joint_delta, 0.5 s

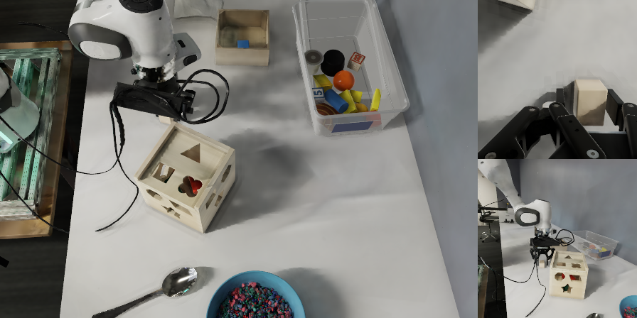R joints -5 -5 -4 -154 -1 150 -80, 408 -67 20, -1 0 -100, -96 29 0, 47. Camera 530 -640 884, 3 46 -89, 100 -7 0

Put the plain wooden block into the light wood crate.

R505493497493501502501500
